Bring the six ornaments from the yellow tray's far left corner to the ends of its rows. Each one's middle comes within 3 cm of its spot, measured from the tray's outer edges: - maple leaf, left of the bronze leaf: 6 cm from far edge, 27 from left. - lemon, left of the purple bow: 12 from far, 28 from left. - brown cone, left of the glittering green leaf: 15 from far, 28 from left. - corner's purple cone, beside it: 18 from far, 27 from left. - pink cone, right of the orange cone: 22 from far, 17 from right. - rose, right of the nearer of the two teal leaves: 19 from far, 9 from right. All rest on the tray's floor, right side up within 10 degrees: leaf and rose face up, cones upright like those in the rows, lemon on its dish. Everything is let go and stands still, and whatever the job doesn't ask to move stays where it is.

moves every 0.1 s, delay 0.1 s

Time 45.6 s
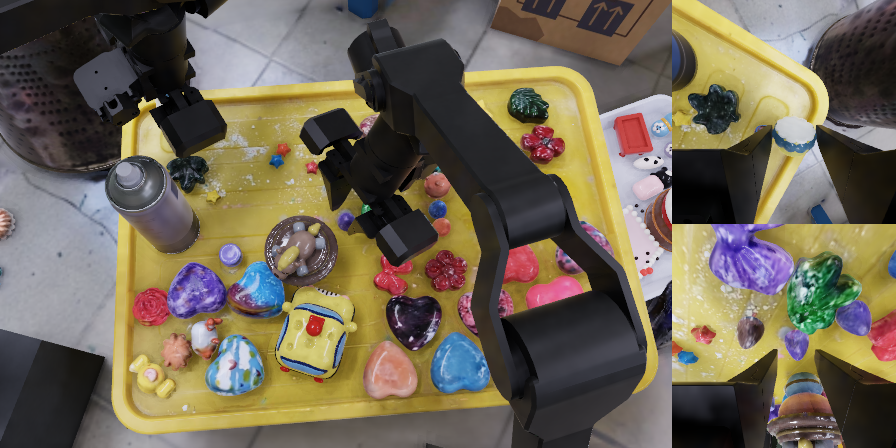C571 R505659309467593484557506418032 L452656341479598503446485583036

R497476507528476505500 L508501504499510500500
R493482509537469504500 L518501507498522499500
R492485508540466502500 L526501508497532499500
R492487508542465499500 L537498506498544498500
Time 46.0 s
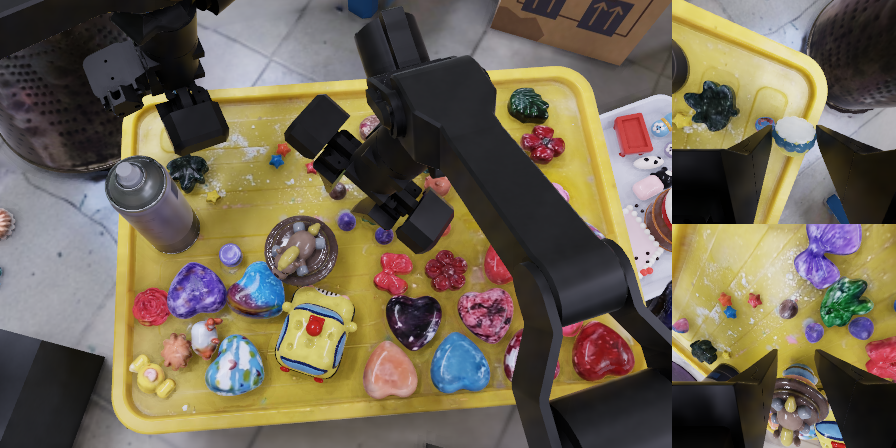C571 R503651312462592513581539457032 L458656344481598507470488595036

R492486508543466497500 L544497502498551498500
R492486507544469494500 L540499497501553499500
R493486508544471492500 L532501494502553500500
R494487506539476492500 L522508493503543501500
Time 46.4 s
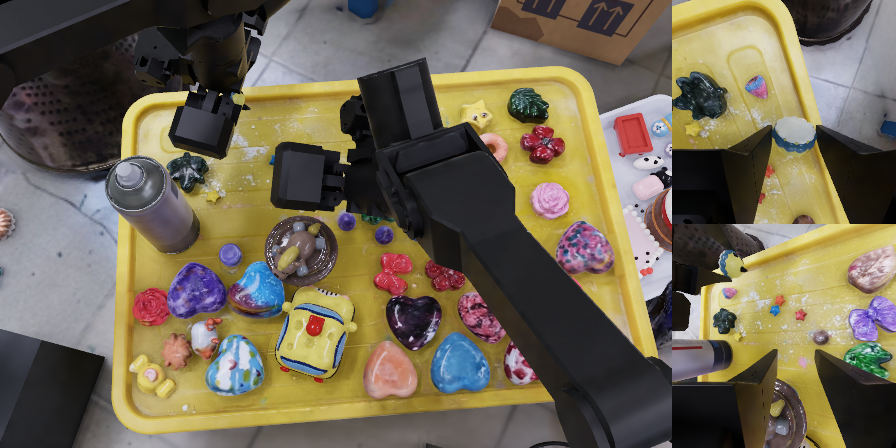C571 R500647315455577545589539523032 L473656343492599515540489591036

R495486506534480492500 L515512495503534501500
R496489504523488494500 L508515497502520501500
R498491503515493496500 L505515499502511500500
R500496501507497498500 L502512499501504500500
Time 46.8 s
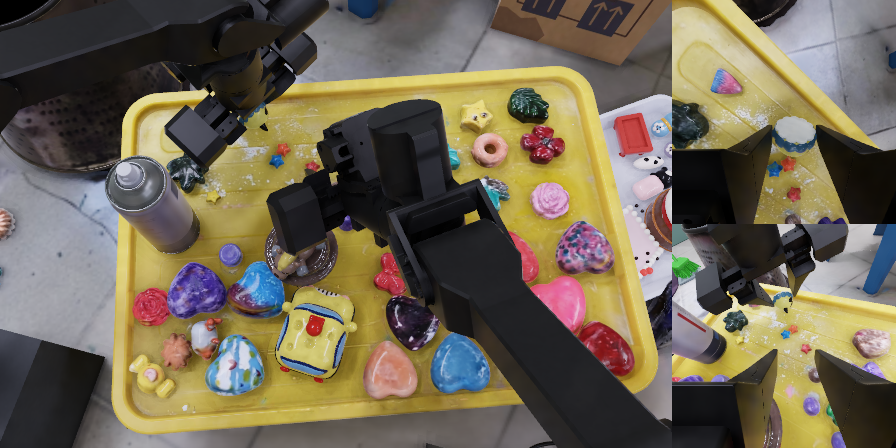C571 R498643317449562559584519551032 L477661341497598520568487572036

L500510499
L500506500
L500505500
L500503500
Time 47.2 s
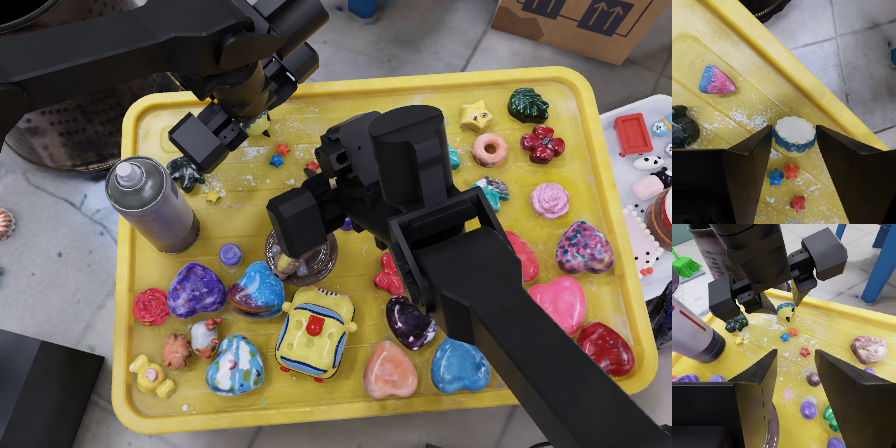C571 R498642317449561560583517553032 L477664341498598520569487571036

hold
L500501500500500500514
L500501500500500500513
L499501500500500500509
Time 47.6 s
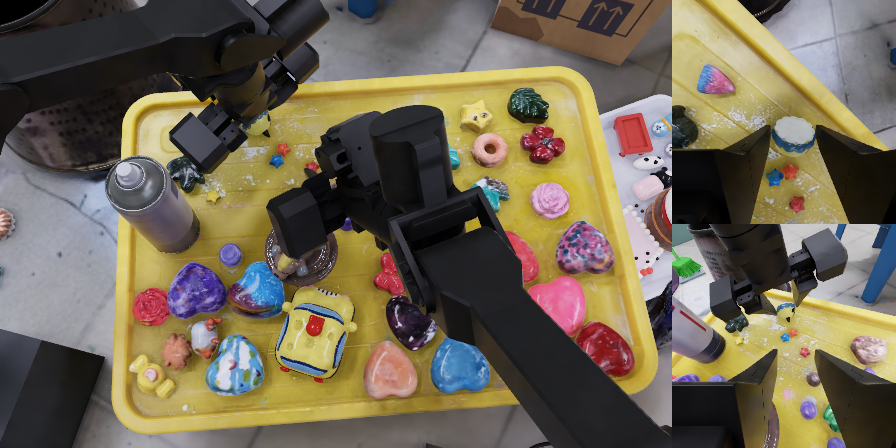C571 R498642317449561560583517553032 L477664341498598520569487571052

hold
hold
hold
hold
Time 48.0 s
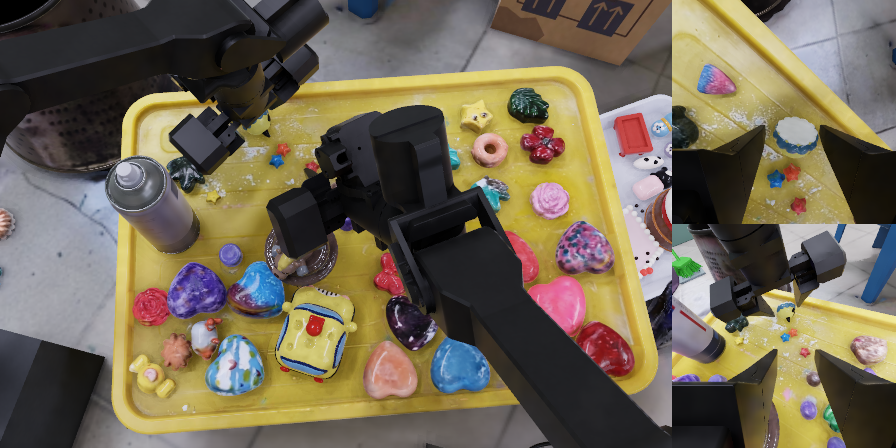C571 R498642317449561560583517553032 L477664341498598520569487571049

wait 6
L500497499
L500492498
L497482499499495499500
L494474501499489497500
L488477507498475495500
L483483511496464493500
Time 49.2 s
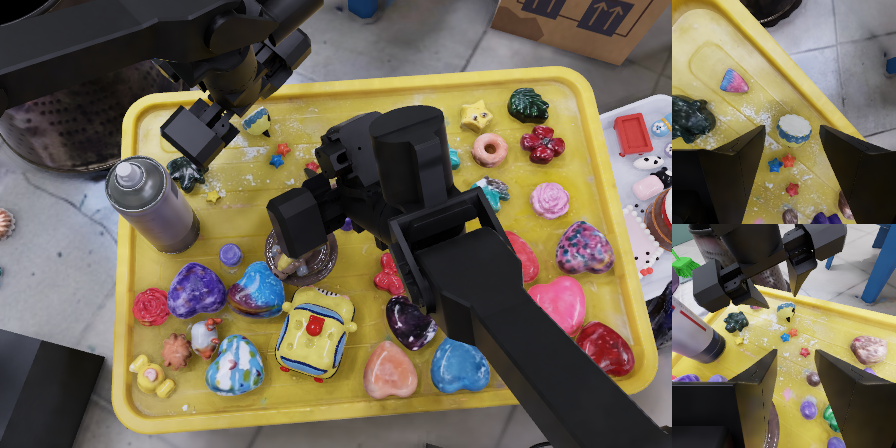C571 R498642317449561560583517553032 L475655342498598519557486581049

R497502505501500501520 L477491512495453491487
R494504509502499502520 L473495511494449490487
R485508521504498502509 L470498503492448490500
R478510531506496503500 L468499495490448491500
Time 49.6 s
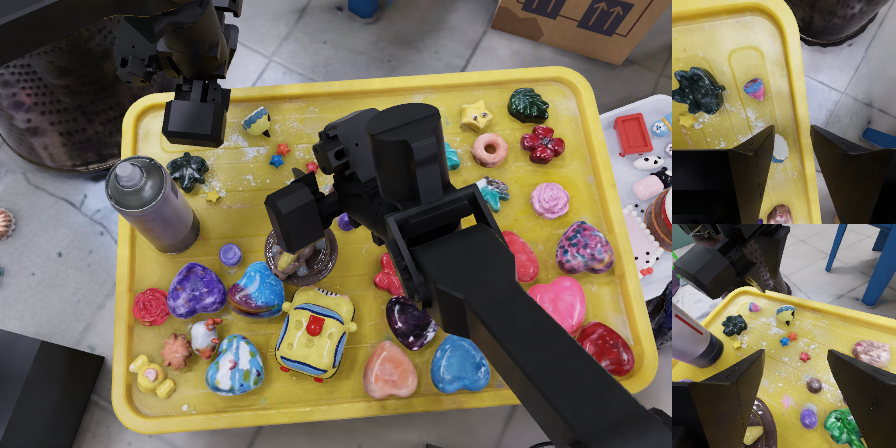C571 R496644321447559561582517554052 L464653346499599510490490599038

R470510540508495502500 L472498492490454493500
R467510545509495501500 L478497492492461495500
R469508538510494500500 L485497493495474497500
R476509529510493499500 L491498495497484498500
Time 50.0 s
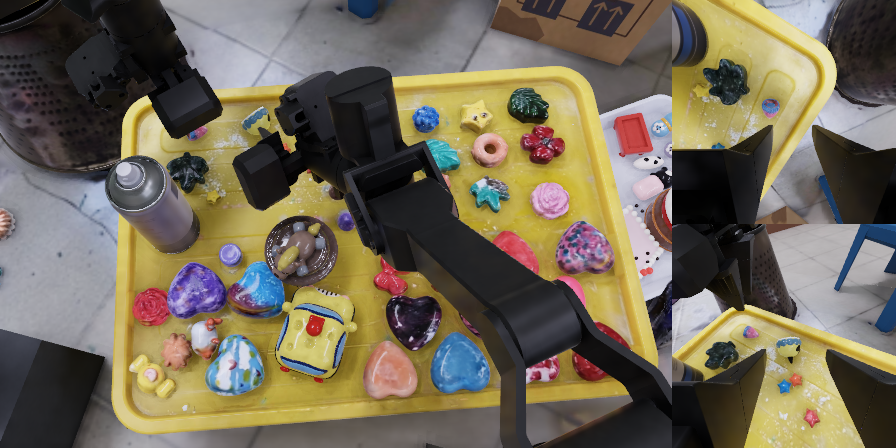C571 R483648337442550564578512562052 L455652343503600500438502579035

R486512511511491498500 L497498498499493499500
R493514496513489497500
R496516493509491497500
R496514498505495498500
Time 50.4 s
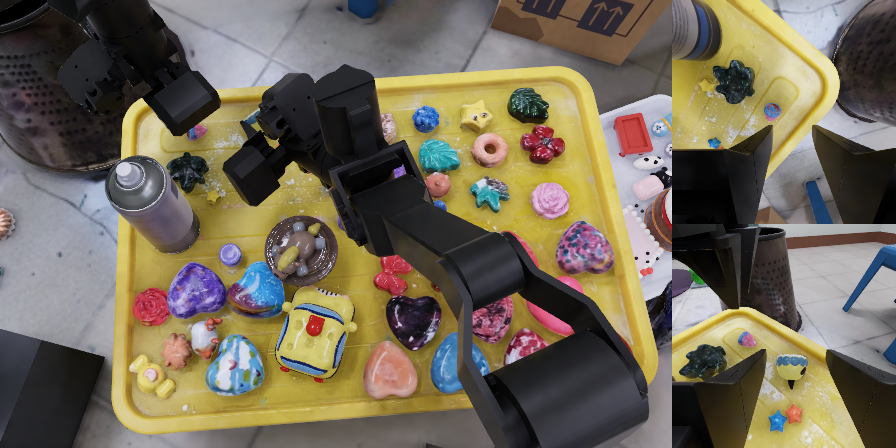C571 R480654339435543563569499572052 L455651342504600500434503575035

R497508500
R499503499
hold
hold
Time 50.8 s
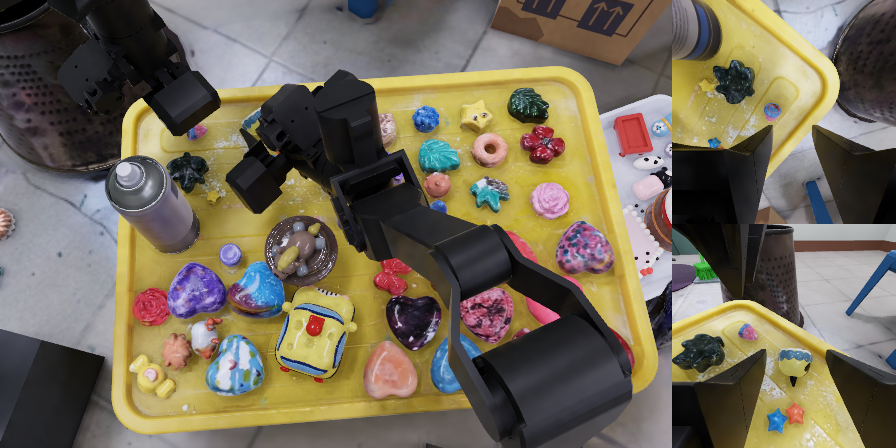C571 R479655339434542562568498573052 L455651342504600499434503575035

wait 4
R498504503
R497509505
R495512507501500501500
R493513508
R494511507
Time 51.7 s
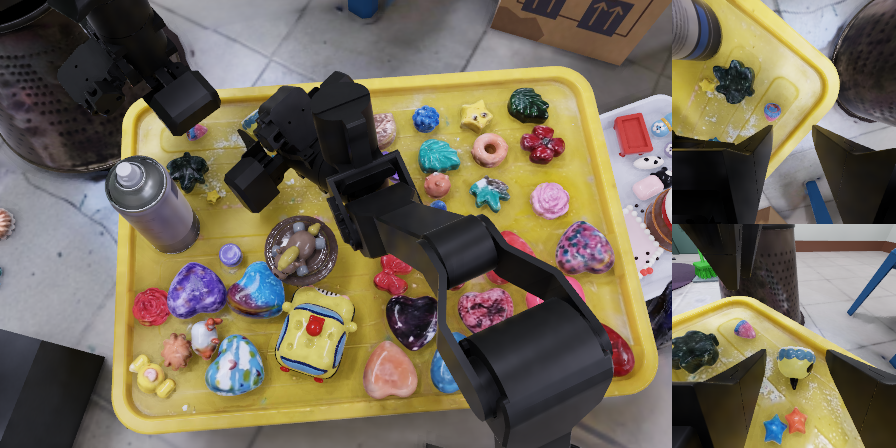C571 R477659341434541563568497573052 L455651342504600500434503575035

R496509505
R497506503500499500500
R498504502
R498502501
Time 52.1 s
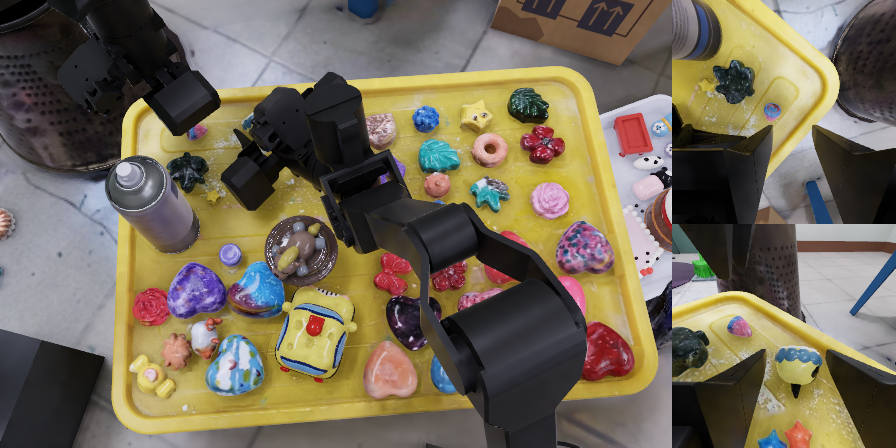C571 R476662343433541562567498574052 L455651342504600500434503575035

hold
R500500501500500501477
R500501500500500500477
R500500500500500500490
